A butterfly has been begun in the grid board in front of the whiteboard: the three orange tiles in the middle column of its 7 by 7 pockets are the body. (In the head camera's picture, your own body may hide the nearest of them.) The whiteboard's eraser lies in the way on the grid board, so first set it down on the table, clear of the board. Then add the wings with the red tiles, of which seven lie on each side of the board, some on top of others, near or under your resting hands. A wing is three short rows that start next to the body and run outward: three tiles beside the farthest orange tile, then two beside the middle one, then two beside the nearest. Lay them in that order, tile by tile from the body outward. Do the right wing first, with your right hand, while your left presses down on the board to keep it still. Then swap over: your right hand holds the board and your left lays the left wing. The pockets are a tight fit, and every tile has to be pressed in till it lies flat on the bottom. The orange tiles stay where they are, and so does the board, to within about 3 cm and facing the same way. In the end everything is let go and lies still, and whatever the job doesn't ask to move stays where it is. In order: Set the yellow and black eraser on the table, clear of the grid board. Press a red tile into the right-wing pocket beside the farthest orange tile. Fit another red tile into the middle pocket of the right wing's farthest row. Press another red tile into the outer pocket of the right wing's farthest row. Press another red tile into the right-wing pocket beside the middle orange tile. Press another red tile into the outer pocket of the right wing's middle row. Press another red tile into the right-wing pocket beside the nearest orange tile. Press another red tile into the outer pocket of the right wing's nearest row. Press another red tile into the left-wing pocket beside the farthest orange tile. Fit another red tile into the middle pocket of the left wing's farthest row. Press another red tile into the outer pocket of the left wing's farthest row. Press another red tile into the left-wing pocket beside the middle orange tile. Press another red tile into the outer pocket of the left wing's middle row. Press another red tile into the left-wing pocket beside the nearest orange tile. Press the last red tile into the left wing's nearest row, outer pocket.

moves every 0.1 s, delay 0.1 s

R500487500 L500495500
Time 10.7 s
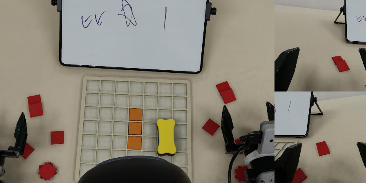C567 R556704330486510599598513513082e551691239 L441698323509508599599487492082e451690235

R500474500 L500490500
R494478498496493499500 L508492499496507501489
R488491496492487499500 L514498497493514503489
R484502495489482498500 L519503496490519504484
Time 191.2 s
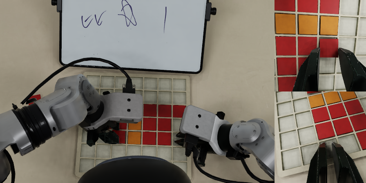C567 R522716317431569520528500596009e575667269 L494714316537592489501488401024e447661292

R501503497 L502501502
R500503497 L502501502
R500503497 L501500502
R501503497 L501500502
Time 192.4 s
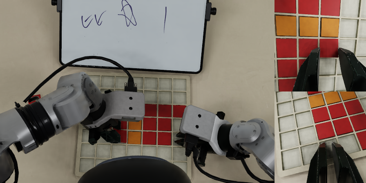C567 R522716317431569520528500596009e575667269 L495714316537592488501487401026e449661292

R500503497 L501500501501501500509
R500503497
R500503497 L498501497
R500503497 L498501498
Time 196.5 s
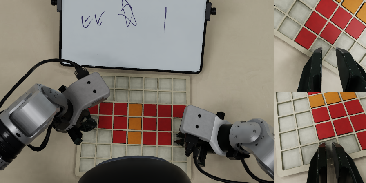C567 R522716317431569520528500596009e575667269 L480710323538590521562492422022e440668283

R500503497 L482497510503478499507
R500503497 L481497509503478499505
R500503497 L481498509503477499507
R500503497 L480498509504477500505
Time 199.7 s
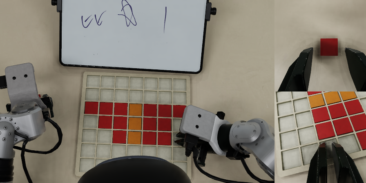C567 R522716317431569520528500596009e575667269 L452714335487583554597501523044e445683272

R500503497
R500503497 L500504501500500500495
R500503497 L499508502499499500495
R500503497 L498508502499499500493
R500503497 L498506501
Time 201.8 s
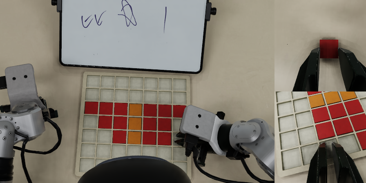C567 R522716317431569520528500596009e575667269 L451714335487584552598502521024e444682273

R500503497 L516486496499519497490
R500503497 L518490494499522496490
R500503497 L521493493498523496490
R500503497 L520495493498523497490e482482503
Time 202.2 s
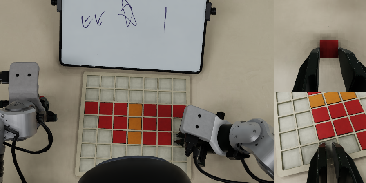C567 R522716317431569520528500596009e575667269 L456711332503586551600500494025e439678274

R500503497 L519496493498523498490e482479504
R500503497 L520497492498523497490
R500503497 L524498492497523496490
R500503497 L518497493497522498490
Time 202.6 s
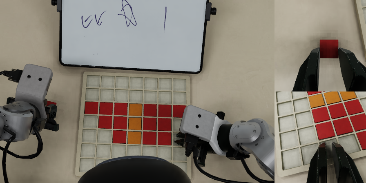C567 R522716317431569520528500596009e575667269 L462710329519587545594497467025e434671275

R500503497 L517498493497522499490
R500503497 L516499492498522499490e492479507
R500503497 L516498493498522499490e494479507
R500503497 L517498493498522499490
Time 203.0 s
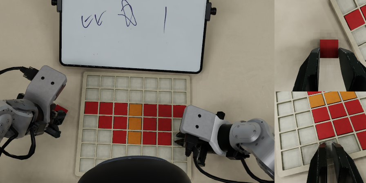C567 R522716317431569520528500596009e575667269 L467710326529589535582495443025e433665277

R500503497 L518499492497523499490
R500503497 L516499492498522499490
R500503497 L515498493498522500490
R500503497 L515498493498522500490
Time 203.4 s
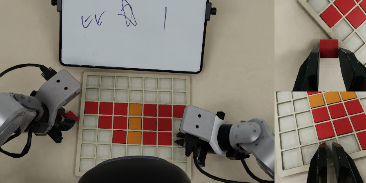C567 R522716317431569520528500596009e575667269 L472711323537590523566492426025e432661280

R500503497 L515498494499522500490
R500503497 L513499494499521501490
R500503497 L513498495499521501490
R500503497 L515498495499521501490
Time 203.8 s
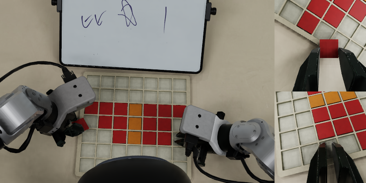C567 R522716317431569520528500596009e575667269 L478711319540591508541490409024e435657284

R500503497 L515499495499521501490
R500503497 L514500494499522501490
R500503497 L513500495499521501490
R500503497 L509499498500514500490
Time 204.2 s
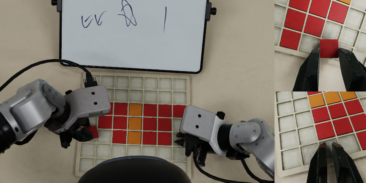C567 R522716317431569520528500596009e575667269 L482712316539592496519488403024e437656287

R500503497 L508499500500511500490
R501503497 L508499500501510500490
R500503497 L508499501501510500490
R500503497 L508499501501510500490
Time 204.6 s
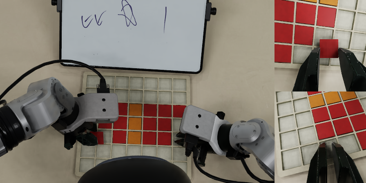C567 R522716317431569520528500596009e575667269 L484713314537592490506487401024e440656288

R500503497 L508500504501506500490
R500503497 L507502506502503499490
R500503497 L505500507
R500503497 L503498506
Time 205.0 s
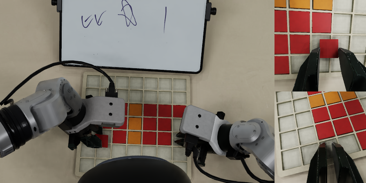C567 R522716317431569520528500596009e575667269 L486714314537592488499487401024e441657290

R500503497 L502498505
R500503497 L502498504
R500503497 L502498504
R500503497 L502498504
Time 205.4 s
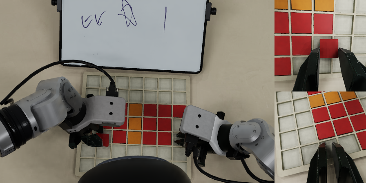C567 R522716317431569520528500596009e575667269 L486714314537592488499487401024e442657290

R500503497 L502498503
R500503497 L502498503
R500503497 L501498502
R500503497 L501498501
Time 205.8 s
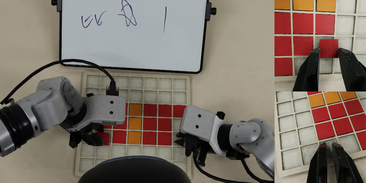C567 R522716317431569520528500596009e575667269 L486714315537592489500488401024e442657290

R500503497 L501498501
R500503497
R500503497
R500503497
R500503497 L500500501
R500503497 L500501502
R500503497 L501501503
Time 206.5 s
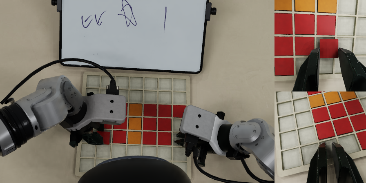C567 R522716317431569520528500596009e575667269 L486714315537592489500488401024e442657290

R500503497 L502501503
R500503497 L503500502
R500503497 L503500501
R500503497 L503501501
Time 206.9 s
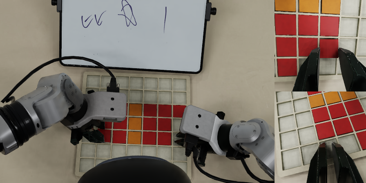C567 R522716317431569520528500596009e575667269 L487714316538592489500488401024e443657290

R500503497 L502501501
R500503497
R501503497
R500503497
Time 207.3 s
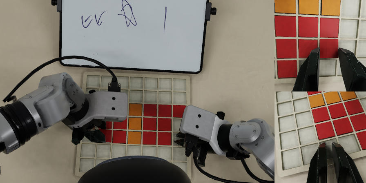C567 R522716317431569520528500596009e575667269 L487714316537592488500487401024e443657291

R500503497
R501503497
R500503497
R500503497
R500503497
R500503497 L501500501500500500514
R500503497 L501500501500500500509
R500503497 L500500500500500500505
R500503497 L498500498
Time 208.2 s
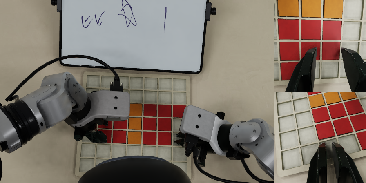C567 R522716317431569520528500596009e575667269 L488714317537592490500489401034e444657291

R500503497 L498500498
R500503497 L498500498
R500503497 L499496498
R500503497 L500491499
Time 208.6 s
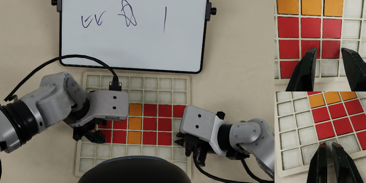C567 R522716317431569520528500596009e575667269 L487714317536592489500488401034e444657291

R500503497 L501492499
R500503497 L502495499
R500503497 L502497499
R500503497 L502498499
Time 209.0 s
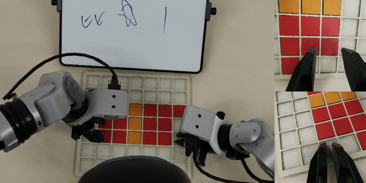C567 R522716317431569520528500596009e575667269 L487713317536593489500488401034e443656291

R500503497 L502498500
R500503497 L502498500
R500503497 L501498500
R500503497
R500503497
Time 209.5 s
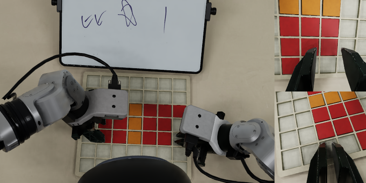C567 R522716317431569520528500596009e575667269 L487712317537592489500488401034e443656291

R500503497
R500503497
R500503497 L503504498500500500475
R500503497 L505509497500500500475
R500503497 L504511497500500500487
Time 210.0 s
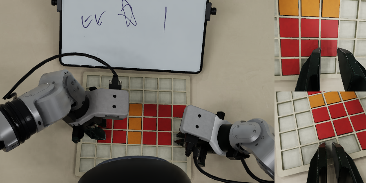C567 R522716317431569520528500596009e575667269 L489713316537592489500488401009e444657291

R500503497 L501510498
R500503497 L498508500
R500503497 L498508500
R500503497 L498506500
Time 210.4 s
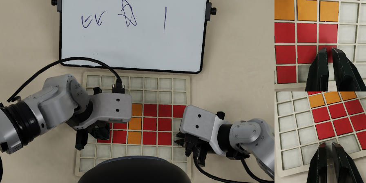C567 R522716317431569520528500596009e575667269 L489715316538592489500488401008e444658291

R500503497 L498505500
R500497497 L498499500
R500491497 L498494500
R500486497 L493491500500497500500
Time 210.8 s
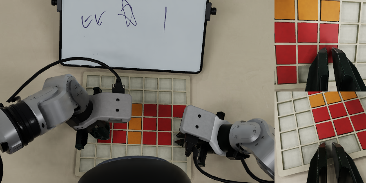C567 R523716316432571519528501596009e576666269 L489714317537592489500489401008e443657290

R498481500 L490491499500495497500
R507474503501502502526 L487490500501493494516
R519469505502504502526 L485491500502492492516
R526465507503506503514 L485489500503492491509
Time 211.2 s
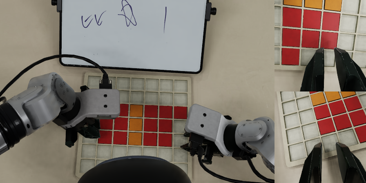C567 R530710315435574519533504594033e578661267 L482710317543590495509490401022e438655287

R513472507504503504500 L493492499502495493500
R513471508504503504540 L493491500502495493515
R519469508504504504540 L489491500503494493515
R528466508504506503533 L483489501503492492508
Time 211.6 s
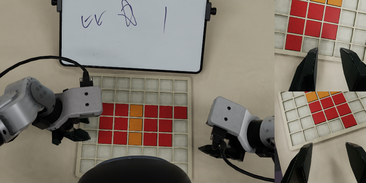C567 R537704315436574522537505593068e580654264 L478707317549587501516492402036e432654282

R516472510505504504515 L492492500502495494500
R503479511505502503505 L488489501504493492515
R497486509505500503500 L483487501504491491515
R498490506504500502500 L485488501504492492508
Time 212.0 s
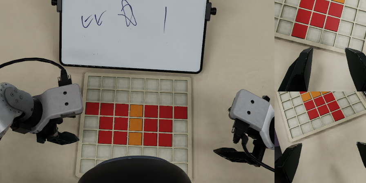C567 R542699316436572525541505591081e581649262 L472704316555583510525494403051e427653276

R498491506504500502500 L491488502504495492516
R498492507503500502500 L489491501504494493515
R498492506503500501500 L487492501504494494508
R499494504 L491492501503495495500
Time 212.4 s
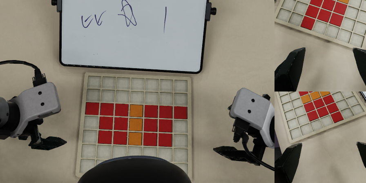C567 R541698317435571526541503591081e581648262 L467699317561577518532497405066e424650269

R500497502 L494494501502496496500
R499498502 L493496501502496496515
L493497500502496497515
L492496501502496497508
